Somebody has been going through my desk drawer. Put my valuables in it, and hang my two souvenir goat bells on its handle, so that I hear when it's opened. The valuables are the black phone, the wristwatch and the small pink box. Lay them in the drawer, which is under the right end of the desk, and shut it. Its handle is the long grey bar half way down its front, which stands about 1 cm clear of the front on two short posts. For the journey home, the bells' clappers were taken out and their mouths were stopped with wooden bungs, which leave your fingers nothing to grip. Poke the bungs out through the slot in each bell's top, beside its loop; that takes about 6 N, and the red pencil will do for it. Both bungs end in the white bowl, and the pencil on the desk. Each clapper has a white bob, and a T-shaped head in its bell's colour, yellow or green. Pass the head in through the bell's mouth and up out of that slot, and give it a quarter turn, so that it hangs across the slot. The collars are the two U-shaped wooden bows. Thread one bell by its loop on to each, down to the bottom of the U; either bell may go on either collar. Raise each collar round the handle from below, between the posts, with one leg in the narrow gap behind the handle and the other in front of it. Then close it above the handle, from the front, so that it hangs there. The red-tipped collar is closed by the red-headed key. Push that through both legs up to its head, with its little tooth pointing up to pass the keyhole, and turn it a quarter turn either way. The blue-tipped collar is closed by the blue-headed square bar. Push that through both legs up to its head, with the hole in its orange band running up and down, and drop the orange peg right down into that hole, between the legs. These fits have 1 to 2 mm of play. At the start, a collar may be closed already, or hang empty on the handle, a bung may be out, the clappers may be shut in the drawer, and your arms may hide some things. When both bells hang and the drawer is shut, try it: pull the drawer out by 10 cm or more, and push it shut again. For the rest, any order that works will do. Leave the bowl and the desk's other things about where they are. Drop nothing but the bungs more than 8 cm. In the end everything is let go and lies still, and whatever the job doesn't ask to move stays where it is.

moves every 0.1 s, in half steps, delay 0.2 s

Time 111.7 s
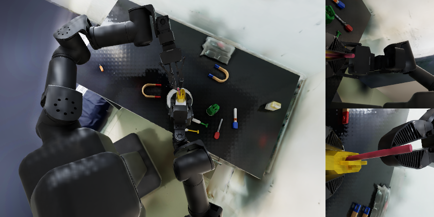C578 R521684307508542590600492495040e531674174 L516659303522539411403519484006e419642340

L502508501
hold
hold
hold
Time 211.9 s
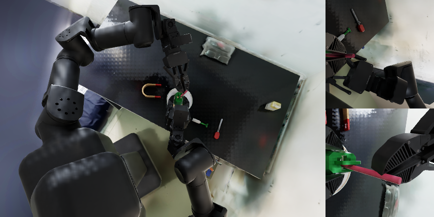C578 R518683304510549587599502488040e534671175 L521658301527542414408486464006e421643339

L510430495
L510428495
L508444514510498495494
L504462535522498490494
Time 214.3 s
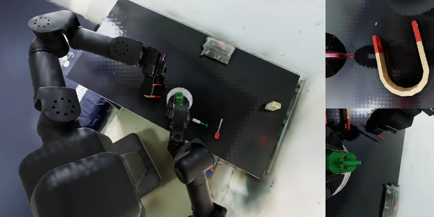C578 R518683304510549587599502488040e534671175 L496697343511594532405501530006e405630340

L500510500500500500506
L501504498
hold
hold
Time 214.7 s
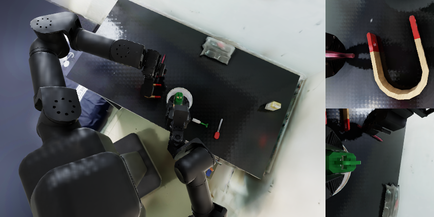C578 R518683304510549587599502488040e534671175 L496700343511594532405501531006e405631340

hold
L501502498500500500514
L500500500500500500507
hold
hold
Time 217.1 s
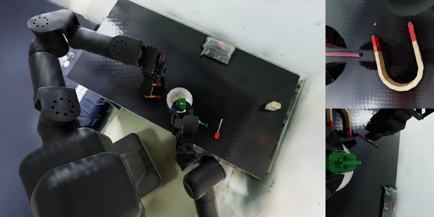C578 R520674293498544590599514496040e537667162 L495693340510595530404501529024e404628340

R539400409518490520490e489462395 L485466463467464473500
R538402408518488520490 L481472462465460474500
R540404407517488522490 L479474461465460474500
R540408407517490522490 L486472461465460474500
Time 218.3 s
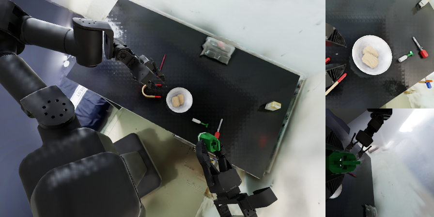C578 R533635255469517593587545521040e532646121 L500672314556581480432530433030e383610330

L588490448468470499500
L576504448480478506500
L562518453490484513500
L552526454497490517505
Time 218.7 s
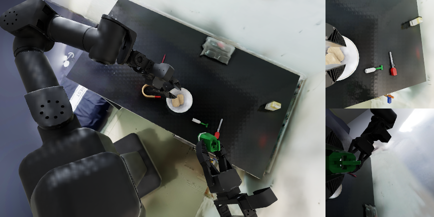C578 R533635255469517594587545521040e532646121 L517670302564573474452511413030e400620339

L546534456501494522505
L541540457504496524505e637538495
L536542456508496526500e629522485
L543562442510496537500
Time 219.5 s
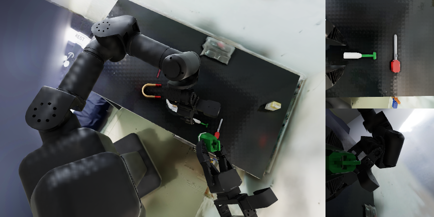C578 R533635255469517594587544521040e532646121 L536688280533593485459499409036e457630335

L500502504
L498502503e499490502
L498502503e499490502
L500500504
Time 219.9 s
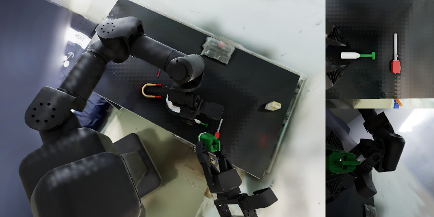C578 R533635255469517594587544521040e532646121 L537689280532594485460499409036e460629334

hold
hold
L499504502
L499502502
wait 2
L500520500
L501536498
L498528496
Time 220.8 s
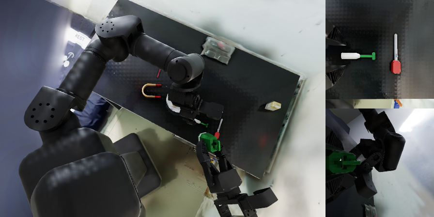C578 R533635255469517594587544521040e532646121 L537690281532594486460500409036e460628334

L499522494e500498500
L502522497e500494500
L499524502
L500520500502500501496
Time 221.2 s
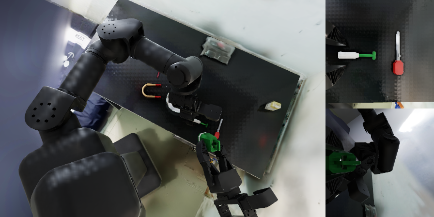C578 R533635255469517594587544521040e532646121 L537695280532594486460499409036e460630334

L499518497
L501516498
L502512501
L501512498500500500494
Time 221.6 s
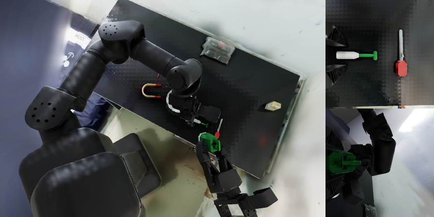C578 R533635255469517594587544521040e532646121 L537699280531594486460500409033e460631333

L501514498500500500494e500492500
L499512497499500502495e502490501
L500506504502500501490
L501502503500500500491
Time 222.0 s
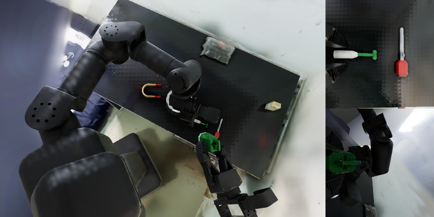C578 R533635255469517594587544521040e532646121 L538701279531594486460499409028e460631333

L502502501500500500493
hold
hold
hold
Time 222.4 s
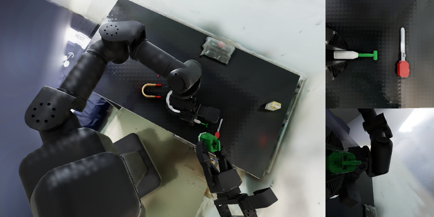C578 R533635255469517594587544521040e532646121 L538701280531594486460499409019e460630333

hold
L500500500501500498481
L500500500500500500481
L497500501500500500487
L497500501500500500487
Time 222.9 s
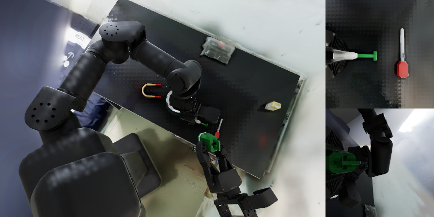C578 R533635255469517594587544521040e532646121 L538701280531594486460500408013e460630333

L498500499500500500487
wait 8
R507500504503502514490 L500470500
R513500506504504528490 L500440500
R516506505504504535490 L498428499487504494490
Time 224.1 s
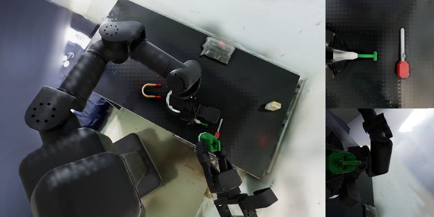C578 R533635255469516594586546521040e532646121 L537701279531594486460500408013e460630334

R515506507504504535490 L492430490475506492490
R509506505502502520490 L483444490467506492490
R503504502 L478456482463510491490
L475464483461510490490
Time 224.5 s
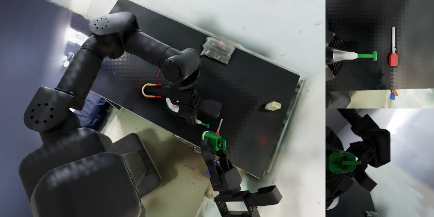C578 R536635256469506595575563520040e531650122 L535688277533590472457488411014e455627337

L478462479460510489490e427514519
L477462481460508489490e430510515
L475464483460508489490
L470456477451512489490
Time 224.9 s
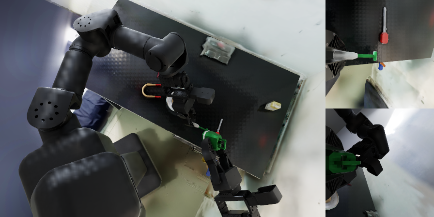C578 R536635256469506595574564520040e531650122 L531679272535575444448466422014e441630341

L465450474443514486490
L462450474440514487490
L460452473441514489490
L466452475445514490490
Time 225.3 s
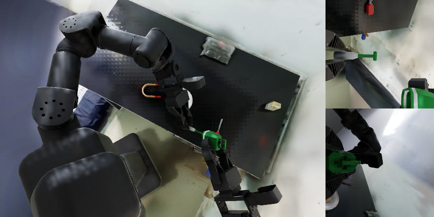C578 R536635256469506595574564520040e531650122 L524668266534544417437445445014e427634342

L474456477450512490490
L495464481468506495490
L514470485485502498490
L513478494495502497490
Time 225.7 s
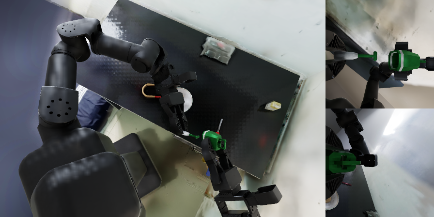C578 R536635256469506595574564520040e531650122 L518657260527506404428435476014e421639341

L506490501
L502498504
hold
hold
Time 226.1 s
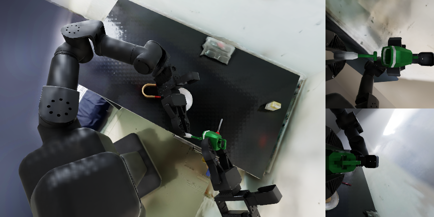C578 R536635256469506595574564520040e531650122 L519654258526502403427435479014e424640340

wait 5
L508492498
L515484498504502498490
L521478496
L524476496
L524474491
L524474491
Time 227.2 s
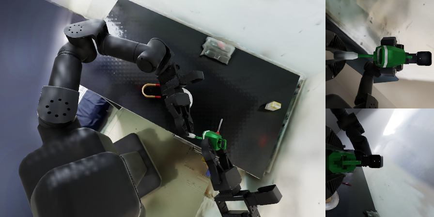C578 R536635256469506595574564520040e531650122 L523651258525503403426436479014e427640340

L522474490
L524474491
L515484495
L504494500
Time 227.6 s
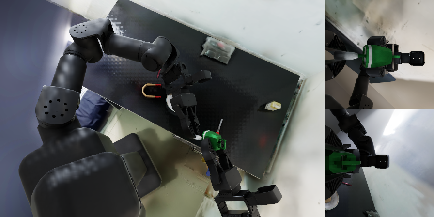C578 R536635256469506595574564520040e531650122 L527646256525503403426436479014e432640340

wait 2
L503498499
L504494500
L508492498
L508490498
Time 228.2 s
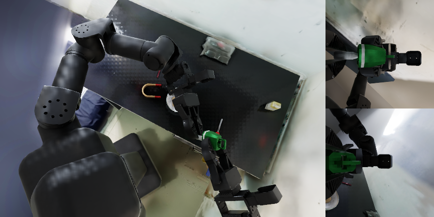C578 R536635256469506595574564520040e531650122 L529644256525503403426436479014e434639340

L509490496
L509490496
L507494497
L506494499
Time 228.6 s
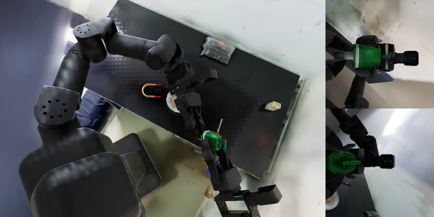C578 R536635256469506595574564520040e531650122 L531643255525503403426436479014e436639340

L507492497
L507494497
hold
hold
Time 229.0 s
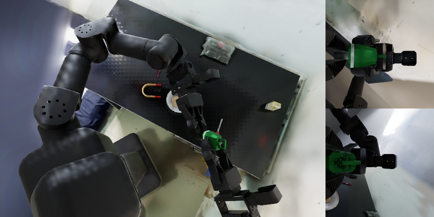C578 R536635256469506595574564520040e531650122 L532641254525503403426436479014e437639340

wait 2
R501500498491508504490 L500500500510488495490
R501502498484516507490 L500500500521478492490
R500500500483516504490 L494496499522478490490
R500502500482516506490 L496496500522480490490
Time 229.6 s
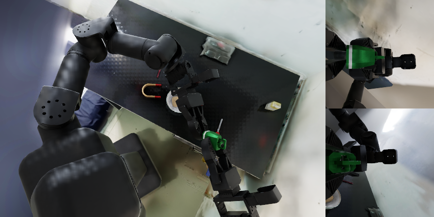C578 R537636256473509596573567514040e531649122 L533642255531508405427439470014e435638340

R500500500482518506490 L497496498522478490490
R500500500483518504490 L497496498522478490490
R498500499483516504490 L496496500522478490490
R500500500482516506490 L497496501523478489490
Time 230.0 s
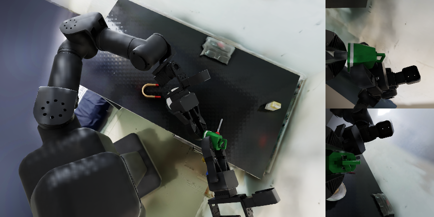C578 R537636256485521597570571496040e531644119 L533642255548522415430450448014e428634342

R501502498482518506490 L497496501523478489490
R501502498483518504490 L498496499522478490490
R501502498483516504490 L499498502522478490490
R500500500482516506490 L501496503523476489490
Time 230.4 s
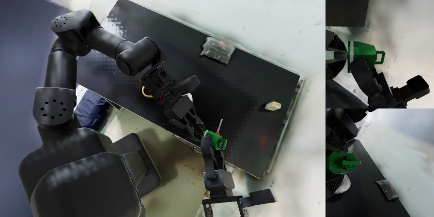C578 R537636256496533594565573478040e533642120 L533642255563531429438466430014e423631342

R500498500482518506490 L501496503525476490490
R497498501482516506490 L501496503522478490490
R494498501492508502490 L499496502513488494490
R494498501
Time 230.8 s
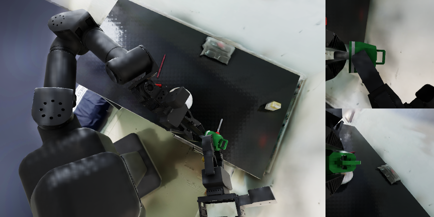C578 R538637256506545589557571460040e536641123 L533642255576538447449483415013e423630343

L499502502
L496506502
L496506502
L499504502
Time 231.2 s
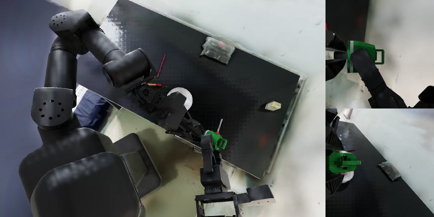C578 R537636256507547588556571458040e537641125 L532642256578538451452487413013e424630343

L501502503500498500517
L501502503500498500517
L500502500500500500514
L498502499500500500506
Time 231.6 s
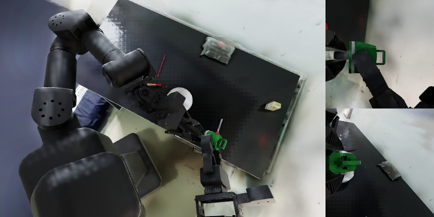C578 R537636256508547588556571457040e537641125 L532642256579538451452487413019e423630343

hold
hold
hold
hold
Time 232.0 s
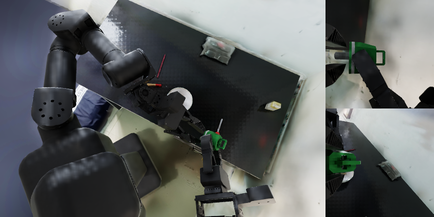C578 R538636256508547588556571457040e537641125 L532642256579538451452488413029e422629343

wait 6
L476500513
L451498526
L438496537500500504500
L434498539498500508500
L422500558495496520500
L408504570494494534500
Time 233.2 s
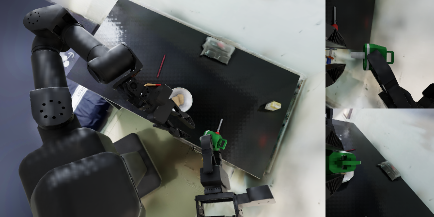C578 R538636256508547588556571457040e537641125 L522642261577539451452485413029e406622340

R500516500502484489490 L406500581494492536500
R498532499504470479490 L407498583493490538500
R508546495505462473490 L411498584493490538500
R506552494508456467490 L414496583494490536500e454456456
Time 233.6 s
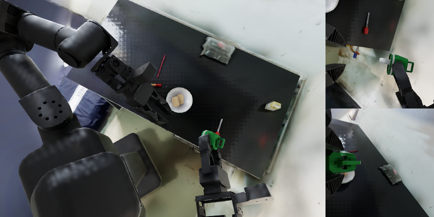C578 R536638256503545589564568464040e537641124 L502644275567555450461468414029e384610331

R510554495505458468490 L425496581498486534500e473454467
R505550496506458471490 L433500579504484535500
R504540498507460474490 L453500570510484530500
R501538498506464475490e501538529 L469498563513484524500
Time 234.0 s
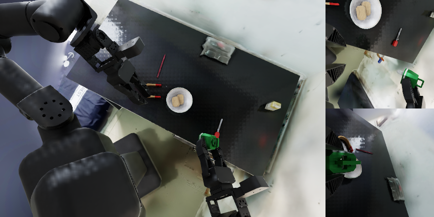C578 R537649255484542589586550492040e536644125 L484645291553571453478458412029e375602323

R500536500506466475490e499534525 L478502555518484525500
R498536499506466478490 L488504554521484527500e527412479
R497538498506464475490 L496514549524486529500e543392472
R494542499506462475490 L503522544526486530500
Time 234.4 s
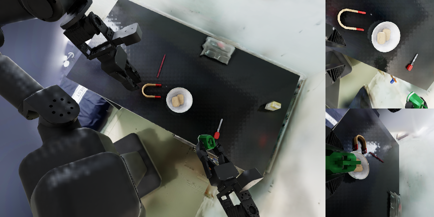C578 R538657255468543585593531519040e536650129 L477646304543585468498466406029e379592321

R495548497505458473490 L507546530524494538500
R498554496507456469490 L512564522522500544500
R498552496506458471490 L516582505516508547500
R498548499504462474490 L518592494510512548500
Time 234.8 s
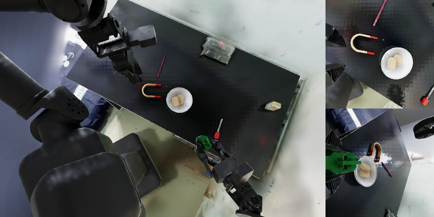C578 R537666254454547575587509548040e537651131 L478652313523597489511486402029e394571317

R499526502503478488490 L519604484508516552500
R501508503 L521610480504520554500
L523618474502522558500
L525622475504522559500e734596458
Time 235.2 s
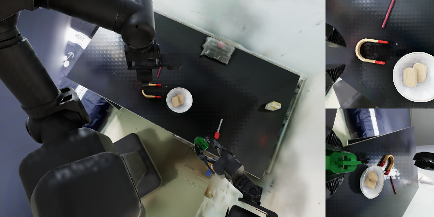C578 R537673253446552566575495566040e538652134 L482671313487599497505498400029e432562315

L516576482502512534500
L505526491499504509500
hold
hold
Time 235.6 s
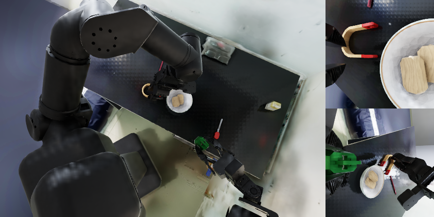C578 R537673253446552566575495566040e538652134 L485689310458590503493500400029e468574310

L502498497
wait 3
L497516498
L495532497
L492528498
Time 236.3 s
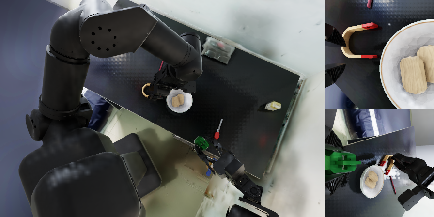C578 R537673253446552566575495566040e538652134 L485689310458591503493500400029e468574310

L491524499
L494524499e499524525
L491522499e497528528
L496518495497498501493
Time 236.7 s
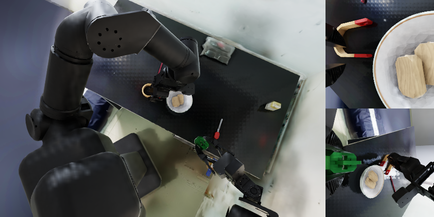C578 R537673253446552566575495566040e538652134 L485695310458591503493500400029e469577312

L499516497500498500493
L498514499500500500495
L496512500e498516515
L496512500500500500495e496518518
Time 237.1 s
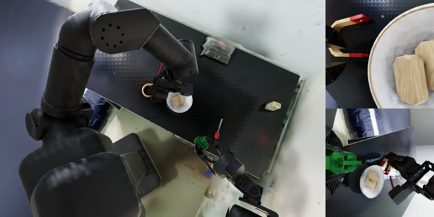C578 R537673253446552566575495566040e538652134 L484698309458591503493500400024e469580315

L498514496497498501495
L499510497
L500504500
hold
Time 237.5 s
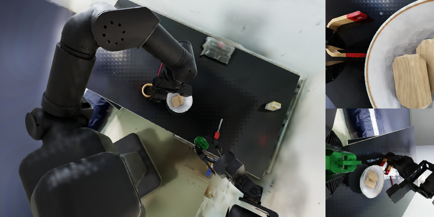C578 R537673253446552566575495566040e538652134 L483700309457590502494500400019e469583317

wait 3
L500500500501500498492
L500500500500500500492
L500500500500500500494
hold
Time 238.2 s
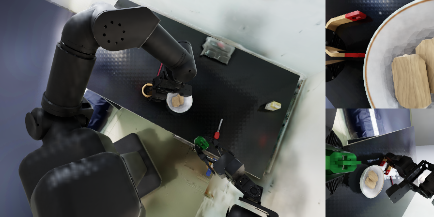C578 R537673253446552566575495566040e538652134 L483701309458591502494500400015e468583318

hold
hold
hold
L500500500500500500488
L500500500500500500488
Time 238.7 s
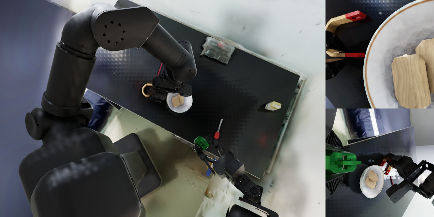C578 R537673253446552566575495566040e538652134 L483701309458591502494499400011e468583318

L499500502502500501494
L499500502502500501494
L500500500500500500494
hold
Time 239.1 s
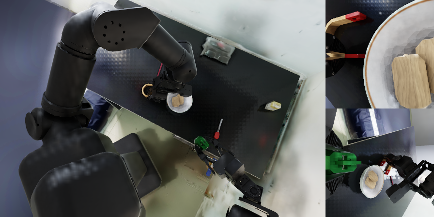C578 R537673253446552566575495566040e538652134 L483701309458591503493500400006e469583317

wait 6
L500472500
L498444499
L497434489493492493494
L494438480483486485494
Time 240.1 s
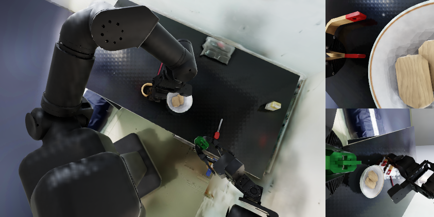C578 R537673253446552566575495566040e538652134 L483697309457590503493500400006e466581318

L487444468473476474494
L482450456466468467494
L484454450462466463494
L489454449461468460494
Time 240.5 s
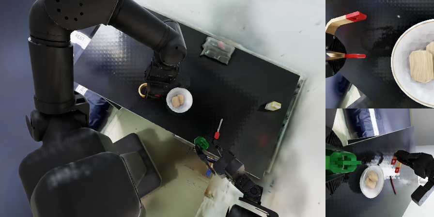C578 R537673253446552566575495566040e538652134 L481685304471595484505485401006e448575324

L497454444460470462494
L504454439459470460494e341584522
L515456434456474461494
L523458425452478464494
